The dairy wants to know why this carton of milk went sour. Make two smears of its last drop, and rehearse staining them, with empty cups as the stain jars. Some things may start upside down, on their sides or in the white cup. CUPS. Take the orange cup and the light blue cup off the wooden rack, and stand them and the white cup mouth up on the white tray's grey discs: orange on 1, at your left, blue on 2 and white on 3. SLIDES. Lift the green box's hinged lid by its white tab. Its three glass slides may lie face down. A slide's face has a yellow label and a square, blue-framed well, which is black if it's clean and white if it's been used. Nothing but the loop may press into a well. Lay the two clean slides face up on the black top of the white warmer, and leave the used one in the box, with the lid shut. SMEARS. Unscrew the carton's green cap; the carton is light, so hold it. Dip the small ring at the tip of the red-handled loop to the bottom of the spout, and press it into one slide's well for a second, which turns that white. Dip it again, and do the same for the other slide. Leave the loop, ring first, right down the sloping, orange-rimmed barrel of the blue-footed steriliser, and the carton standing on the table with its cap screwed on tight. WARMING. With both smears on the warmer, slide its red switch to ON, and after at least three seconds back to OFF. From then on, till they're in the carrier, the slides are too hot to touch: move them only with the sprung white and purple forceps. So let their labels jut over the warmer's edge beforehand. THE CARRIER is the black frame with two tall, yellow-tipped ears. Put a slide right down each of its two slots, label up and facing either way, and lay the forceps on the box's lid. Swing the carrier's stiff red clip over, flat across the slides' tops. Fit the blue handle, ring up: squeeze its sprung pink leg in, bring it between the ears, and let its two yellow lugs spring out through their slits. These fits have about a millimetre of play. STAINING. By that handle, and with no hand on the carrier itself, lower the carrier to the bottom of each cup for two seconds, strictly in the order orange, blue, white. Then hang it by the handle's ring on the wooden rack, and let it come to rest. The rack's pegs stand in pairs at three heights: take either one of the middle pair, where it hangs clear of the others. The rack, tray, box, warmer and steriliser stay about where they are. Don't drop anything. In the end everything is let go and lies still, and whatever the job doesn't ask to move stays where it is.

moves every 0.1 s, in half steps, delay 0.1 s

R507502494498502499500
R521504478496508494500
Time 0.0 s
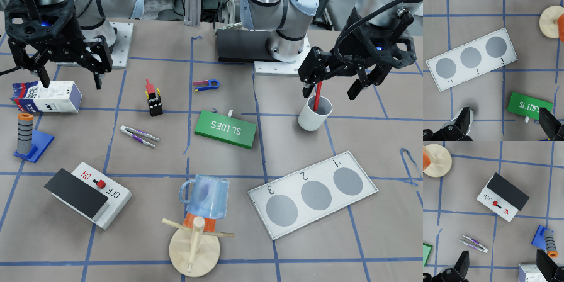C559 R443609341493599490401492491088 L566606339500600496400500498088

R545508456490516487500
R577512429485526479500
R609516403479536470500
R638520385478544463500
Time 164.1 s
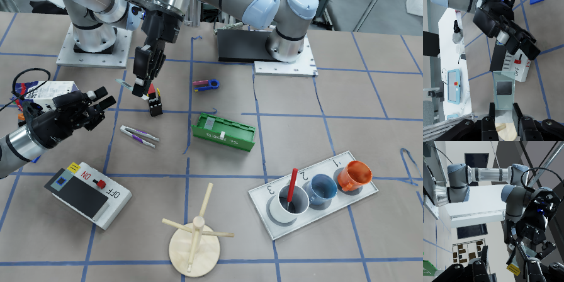C559 R452628356584469544483407467041 L471621349469570435515571569025

R512460459595504510500
R506474468571502506500
R504484480546502503500
R501492487527502502500
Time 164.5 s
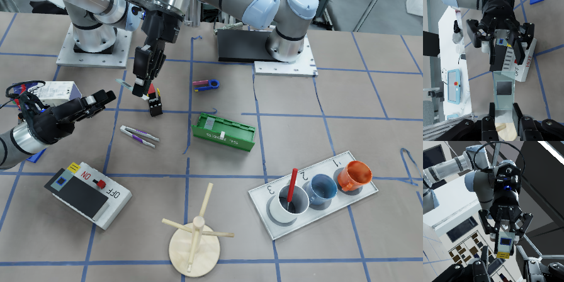C559 R454623351587459529486425435041 L471621349469570435515571569025

R500498494514500501500
R500500496506500500500
hold
hold
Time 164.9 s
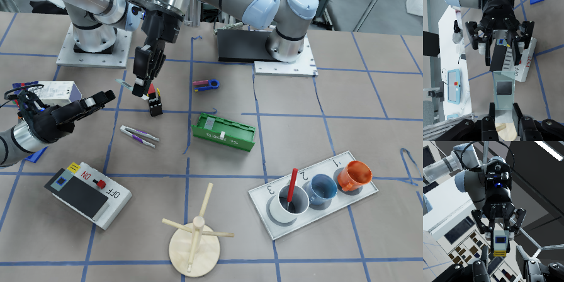C559 R454623351587458526486429431041 L471621349469570435515571569025

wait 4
R509494504
R520488508
R530482512
R537476515
R531478514
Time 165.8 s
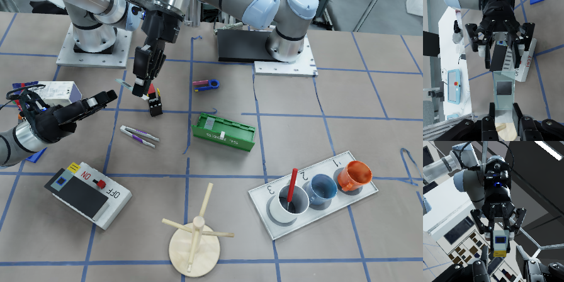C559 R456622351587458526486429431041 L471621349469570435515571569025

R525482512
R520486510
R519488507
R517490507
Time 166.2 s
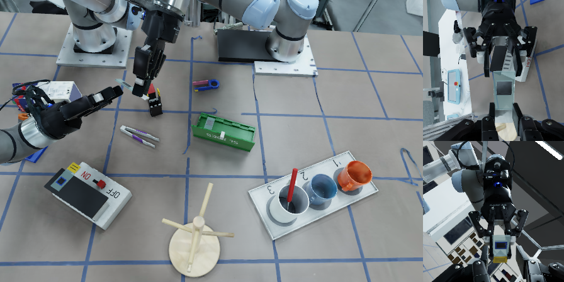C559 R459620352587458526486429431041 L471621349469570435515571569025

R515492506
R513492505
R511492504
R510494506
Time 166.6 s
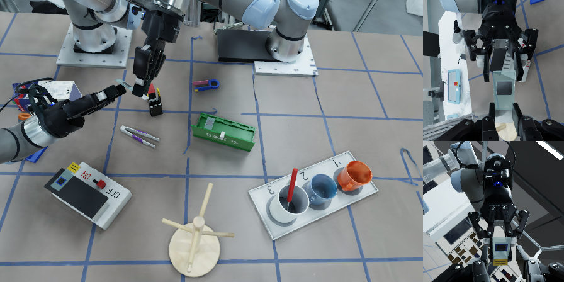C559 R460619353587458526486429431041 L471621349469570435515571569025

R509494506
R509494506
R509494506
R509494504
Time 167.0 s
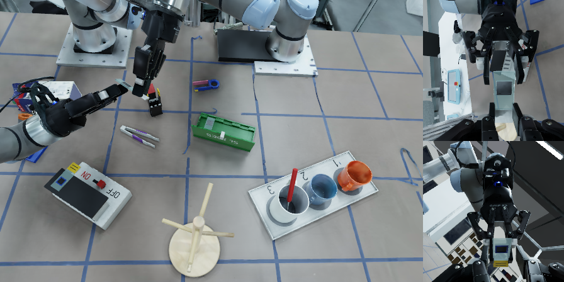C559 R461619353587458526486429431041 L471621349469570435515571569025

R509494504
R509494504
R509494506
R509494506
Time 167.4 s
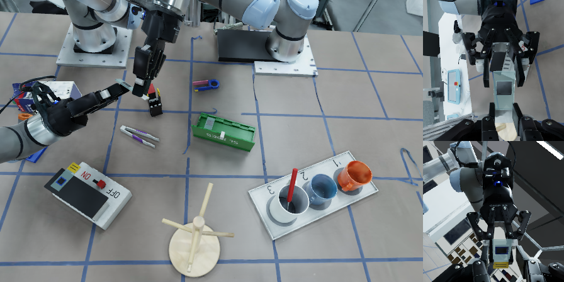C559 R462618353587458526486429431041 L471621349469570435515571569025

R509494506
R507494505
R505496504
R503496503
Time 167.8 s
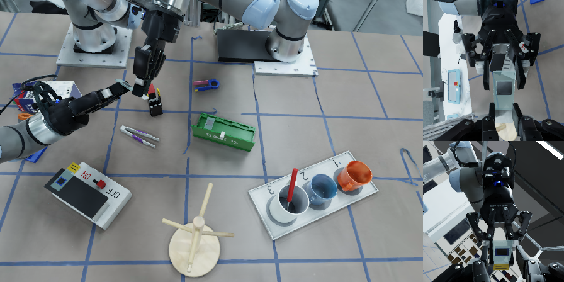C559 R463618353587458526486429431041 L471621349469570435515571569025

R501496503
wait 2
R500498500500500500460
R500500500500500500460
R500500500500498500460
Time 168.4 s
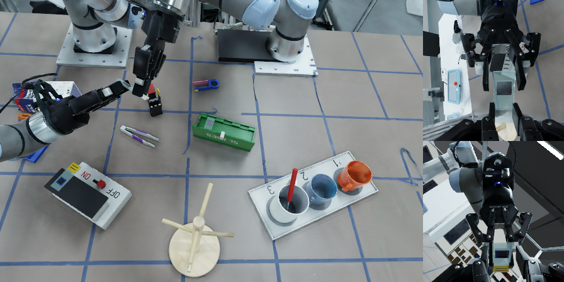C559 R463617354587458526486429431041 L471621349469570435515571569025

hold
R500500500500500500472
R500500500500500500475
R500502500500500500475
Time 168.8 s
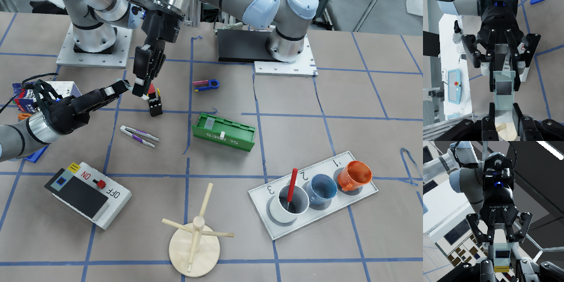C559 R463617354587458526486429431025 L471621349469570435514571569025

R500502500500500500475
L500500500500500500519
L500500500500500500519
L500500500500500500519
L500500500500500500519
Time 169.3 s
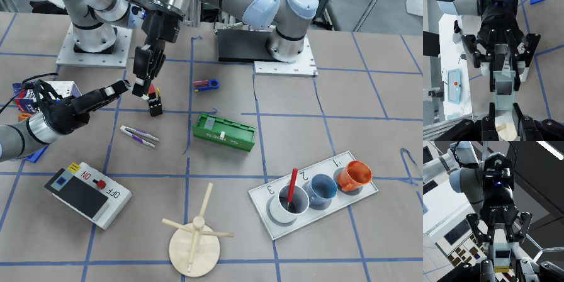C559 R463617354587458526486429431025 L471621349469570435514571569026

L503492508500500500518
L507482516
L511474521
L512472524
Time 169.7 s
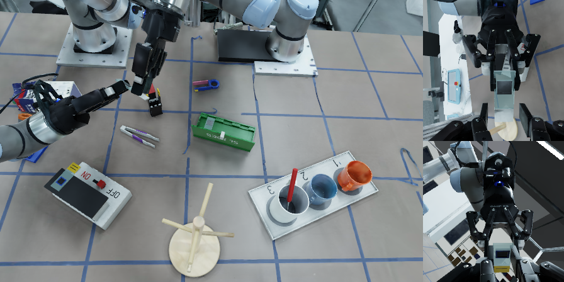C559 R463618354587458526486429431025 L471620350469570435515571569044

L513470527
L514468529
L515468532
L511474526
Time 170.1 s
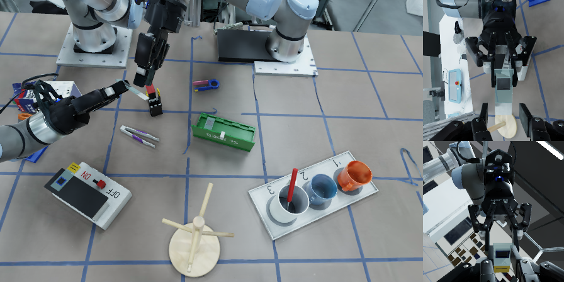C559 R463618354587458526486429431025 L473616353469570435515571569044

L508482518
L506490511
L504494506
L503496503
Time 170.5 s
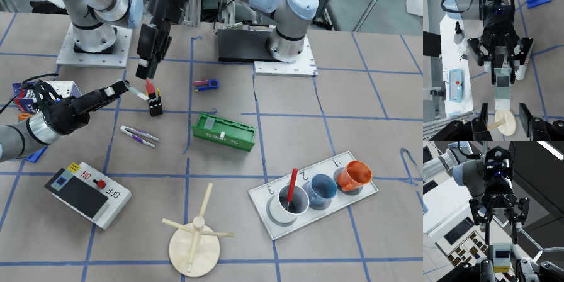C559 R463618354587458526486429431025 L474614355469570435515571569044

hold
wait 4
R500500500496500499490
R498506506484498498490
R497516512463498496490
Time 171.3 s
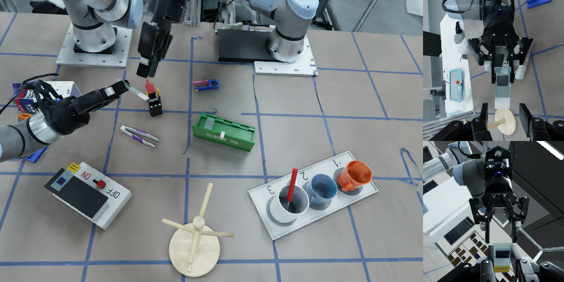C559 R463618354587458527486429431025 L474614355469570435514571569044

R495530519438494493490
R492546525412492489490
R486564525390488484490
R481584521369482478490
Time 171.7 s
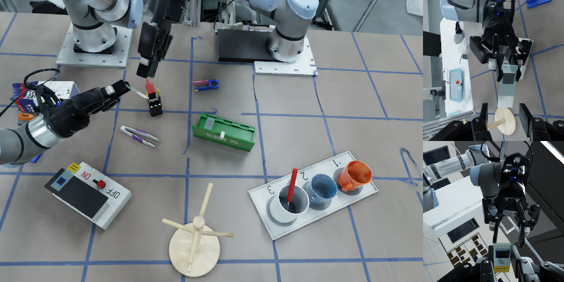C559 R463620356585462537485416448025 L474614355469570435515571569044

R473602509353474474490
R464620492340466469490
R455634467333456466490
R445644437327446464490
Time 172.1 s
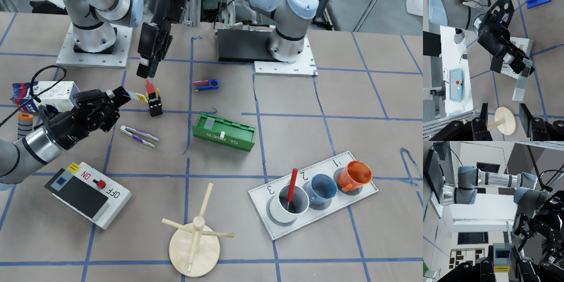C559 R460632358578484561478402502025 L474614355469570435515571569044

R439644405327438464490
R435638371330428467490
R431624342338422470490
R432604318348418476490
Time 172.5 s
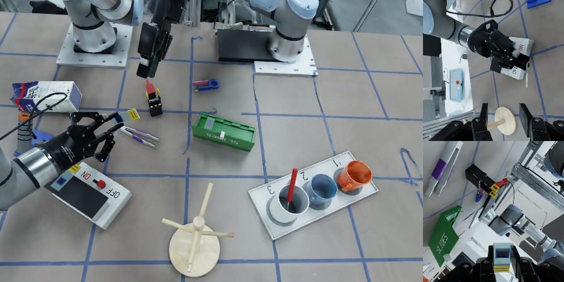C559 R453649349561525575457431558025 L474614355469570435515571569044

R436580303358418483490
R440556298373420489490
R448532305388426495490
R456514323406436499490
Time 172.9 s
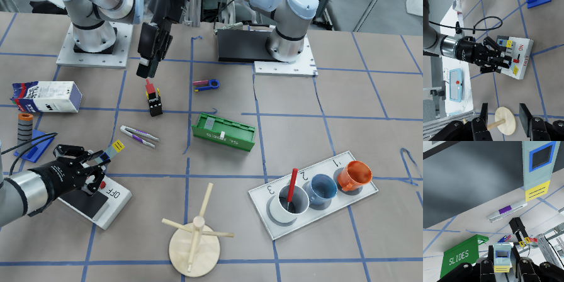C559 R445660327541564565431475568025 L474614355469570435514571569044

R466502351424448502490
R478496388445462502490
R486494426465476501490
R494496457480486501490
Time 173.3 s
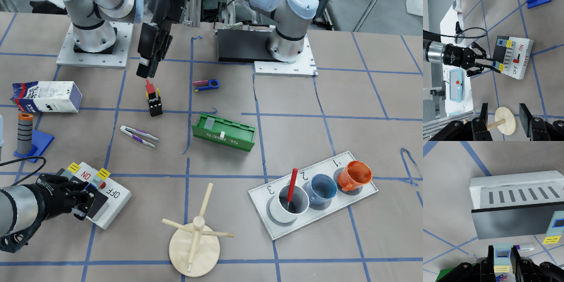C559 R441661309527584548416496555025 L474614355469570435514571569044

R496498477489492500490
R498500488496496500490
R500500494
hold
